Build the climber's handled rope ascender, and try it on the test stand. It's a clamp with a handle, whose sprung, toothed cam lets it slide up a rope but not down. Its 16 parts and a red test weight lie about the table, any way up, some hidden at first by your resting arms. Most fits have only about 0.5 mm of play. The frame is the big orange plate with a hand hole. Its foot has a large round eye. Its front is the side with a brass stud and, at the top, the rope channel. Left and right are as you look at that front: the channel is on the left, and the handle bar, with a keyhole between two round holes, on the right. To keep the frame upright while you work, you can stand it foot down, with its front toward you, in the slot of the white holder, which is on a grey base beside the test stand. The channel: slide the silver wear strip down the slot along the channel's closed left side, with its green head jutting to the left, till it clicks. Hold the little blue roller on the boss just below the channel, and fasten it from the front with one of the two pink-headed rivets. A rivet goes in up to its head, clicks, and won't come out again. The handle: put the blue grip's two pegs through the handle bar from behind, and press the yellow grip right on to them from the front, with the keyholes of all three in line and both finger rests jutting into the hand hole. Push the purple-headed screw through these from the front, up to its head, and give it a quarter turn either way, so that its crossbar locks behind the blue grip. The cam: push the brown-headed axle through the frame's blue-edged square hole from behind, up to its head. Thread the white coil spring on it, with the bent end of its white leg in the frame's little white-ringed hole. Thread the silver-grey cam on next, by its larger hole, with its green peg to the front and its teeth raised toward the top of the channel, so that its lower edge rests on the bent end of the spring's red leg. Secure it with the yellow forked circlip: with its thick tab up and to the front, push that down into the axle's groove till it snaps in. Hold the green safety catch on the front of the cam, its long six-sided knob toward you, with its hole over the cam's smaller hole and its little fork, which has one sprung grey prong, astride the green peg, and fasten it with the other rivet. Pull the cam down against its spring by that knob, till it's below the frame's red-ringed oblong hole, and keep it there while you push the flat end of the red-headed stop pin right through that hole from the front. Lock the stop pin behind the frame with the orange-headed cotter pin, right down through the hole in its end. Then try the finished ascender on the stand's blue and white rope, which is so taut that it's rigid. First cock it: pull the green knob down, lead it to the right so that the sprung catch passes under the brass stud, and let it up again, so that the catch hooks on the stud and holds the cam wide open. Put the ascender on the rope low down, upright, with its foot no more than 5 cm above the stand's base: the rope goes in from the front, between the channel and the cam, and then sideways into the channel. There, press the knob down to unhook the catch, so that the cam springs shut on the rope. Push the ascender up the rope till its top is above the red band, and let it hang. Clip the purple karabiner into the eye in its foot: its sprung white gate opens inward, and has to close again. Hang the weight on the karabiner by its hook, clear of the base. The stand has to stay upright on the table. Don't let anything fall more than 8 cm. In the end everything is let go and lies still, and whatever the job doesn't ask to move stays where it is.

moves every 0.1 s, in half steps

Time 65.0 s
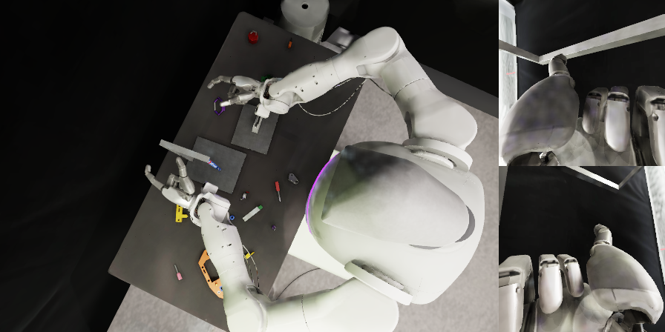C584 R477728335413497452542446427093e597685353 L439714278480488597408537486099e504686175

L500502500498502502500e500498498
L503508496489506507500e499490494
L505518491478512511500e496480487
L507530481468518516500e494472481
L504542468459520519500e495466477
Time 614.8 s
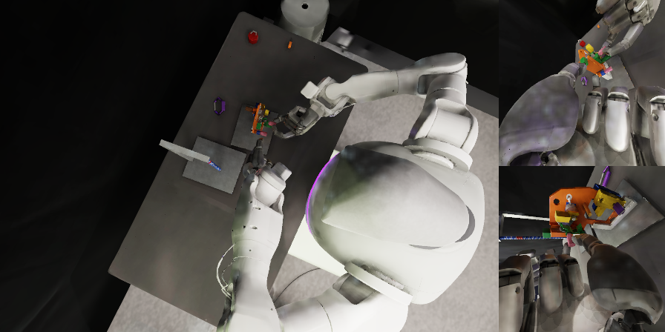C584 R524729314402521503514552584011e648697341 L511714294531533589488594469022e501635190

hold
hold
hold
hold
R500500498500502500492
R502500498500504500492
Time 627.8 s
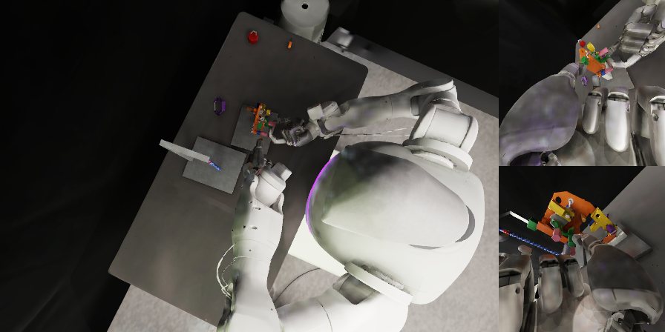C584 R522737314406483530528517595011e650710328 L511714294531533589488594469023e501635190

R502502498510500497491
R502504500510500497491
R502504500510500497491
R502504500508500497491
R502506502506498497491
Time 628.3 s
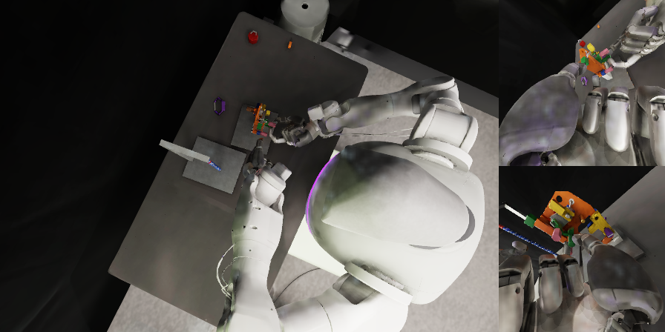C584 R523738314406483529528507596011e650709329 L511714294531533589488594469023e501635190

R502506502508498497491
R502506500508500497491
R502506502508500497491
R502506502508500497491
R502506502506500497491
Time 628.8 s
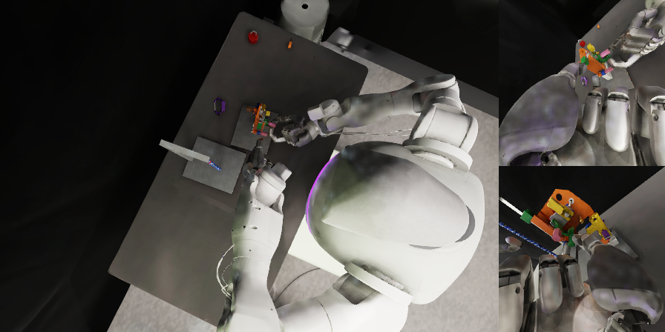C584 R523739315405483528528499596011e650708330 L511714294531533589488594469023e501635190

R502506502506500497491
R501508504508500497491
R502506502508500497491
R502506502508500497491
R501506504508500497491
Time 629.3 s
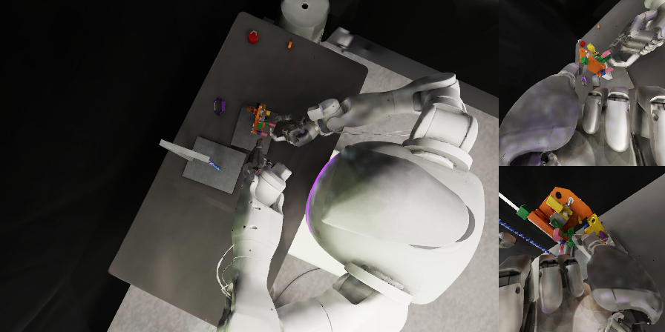C584 R523740316405483527528492596011e650707331 L511714294531533589488594469023e501635190

R501506504508500497491
R501506504508500497491
R501506504508500497491
R501506504506500497491
R503504504511500495491
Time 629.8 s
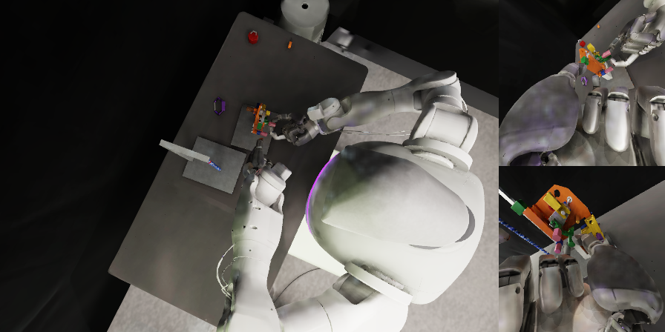C584 R523742317405483525528483594011e650706332 L511714294531533589488594469023e501635190

R503504506513500496491
R503504506513500496491
R503504506513500496491
R503504506513500496491
R501504506513500496491
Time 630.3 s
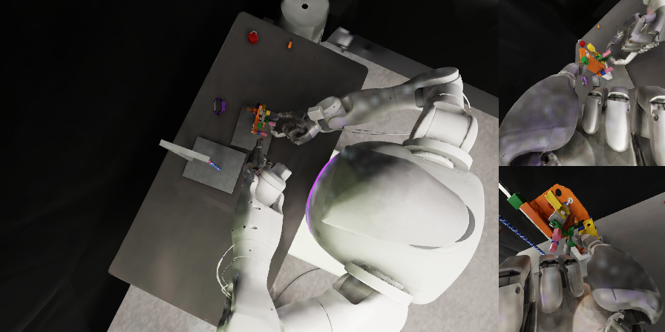C584 R524742318404483524527472592011e650704334 L511714294531533589488594469023e501635190

R501504506513500496491
R503502506513500496491
R503502506513500496491
R501502504506500497491
hold
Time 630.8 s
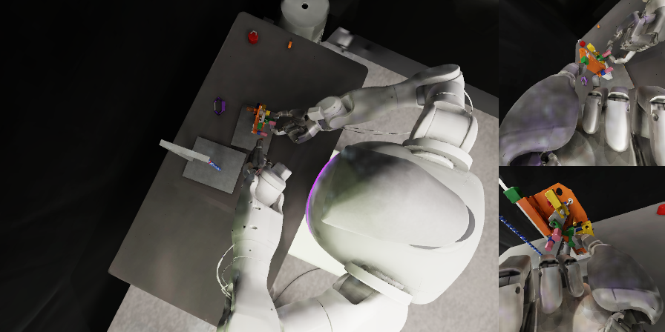C584 R524743320404484522526462589011e650703335 L511714294531533589488594469023e501635190

hold
hold
R502504498508500497491
R503506496515500494491
R502506498508500497491
R502508498
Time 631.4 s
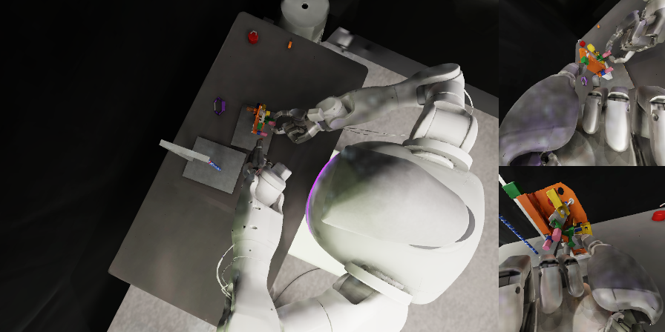C584 R524743320404484522527456586011e650702336 L511714294531533589488594469023e501635190

R502506500504500497491
R504504503511500495491
R503504504513498496491
R504506503511498495491
R504504503511500495491
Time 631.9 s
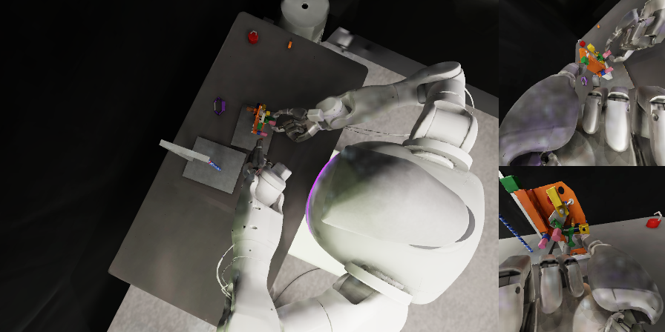C584 R524743321403485520525448581011e650701337 L511714294531533589488594469023e501635190

R504504503511500493491
R503504504513500494491
R503504504511498495491
R504504503511498495491
R506504503513500496491
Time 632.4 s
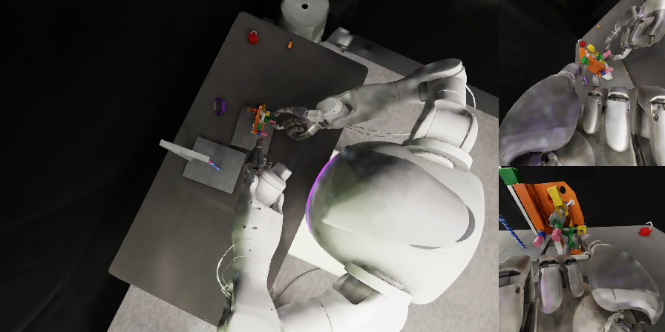C584 R525743323403486519524439576011e650700338 L511714294531533589488594469023e501635190

R505504505513500496491
R504504503511500495491
R504504503511500493491
R503504504513500494491
R503502504513498494491
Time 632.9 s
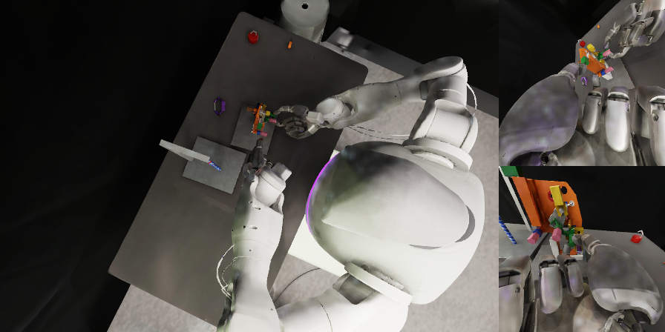C584 R525743324403487518522430568011e650699339 L511714294531533589488594469023e501635190

R504504501509498495491
R504504503509500495491
R503502504513500494491
R503502504515500494491
R504504501506500497491
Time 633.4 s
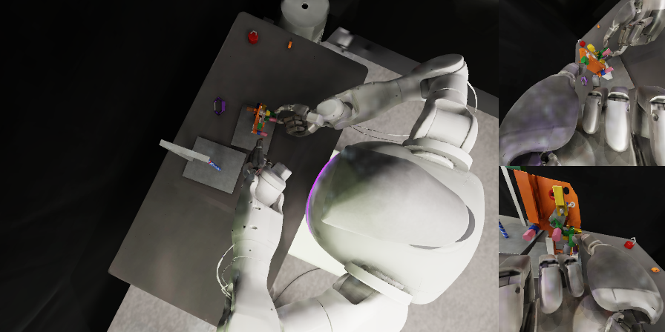C584 R526743325402489517519422559011e649698340 L511714294531533589488594469023e501635190

R504504503506500497491
R503502504513500494491
R503502504515500494491
R504502501509500495491
R504502503509500495491
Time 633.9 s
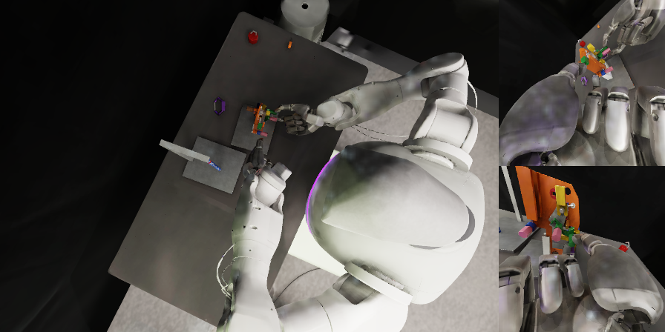C584 R526743327402490516517416551011e649697341 L511714294531533589488594469023e501635190

R503502504511498495491
R503502504513500494491
R504502503509500495491
R504502503509500495491
R504500503513500494491
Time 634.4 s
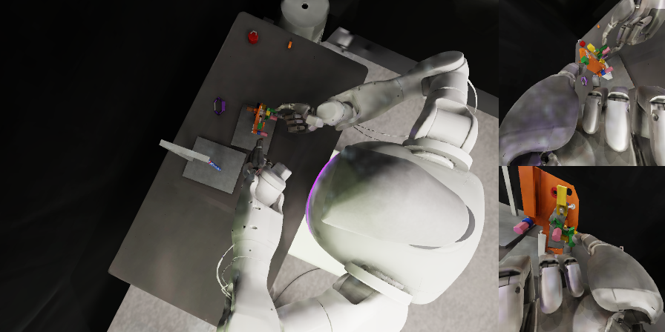C584 R527742328402492515514410542011e649696341 L511714294531533589488594469023e501635190

R504500503515500494491
R502502502508500497491
R502504500e505508491
R502504500e507508491
R502504500
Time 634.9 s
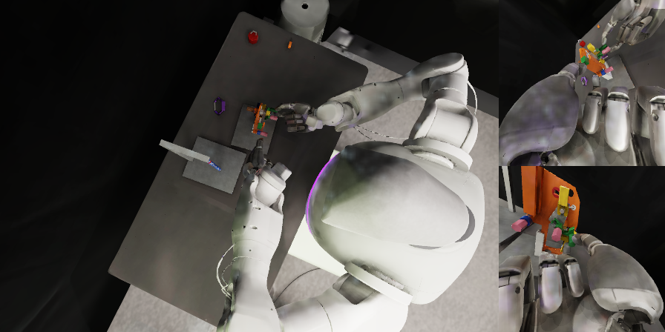C584 R527742328401492515513408538011e649697340 L511714294531533589488594469023e501635190

R502504500
R502504500
R502504500
R502504500
R502504500
R502502500509500495491
R500500500517500492491
R500498500519500492491
R502496500521500493491
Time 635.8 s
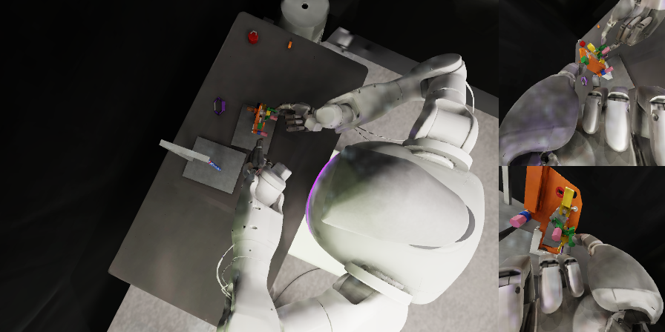C584 R527741328401495514509404526011e648698340 L511714294531533589488594469023e501635190

R502498500519500494491e507518481
R502498500515500494491e507522477
R502498498513500494491
R500498498515500494491
R501502496504500499491
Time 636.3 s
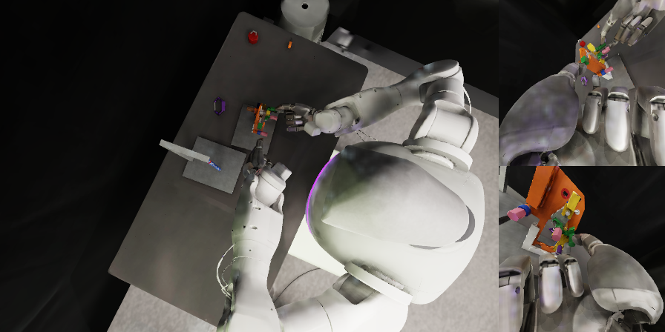C584 R527740328401497514505401512011e649701337 L511714294531533589488594469023e501635190

R499504494494500501491e509514481
R501504496e509514481
hold
hold
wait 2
R498500498
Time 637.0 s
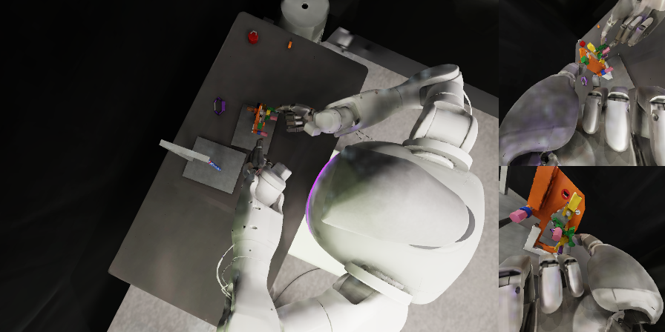C584 R527740328401497514505401514011e650703335 L511714294531533589488594469023e501635190

R495498495
R497500496
hold
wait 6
R500496500
R500494498
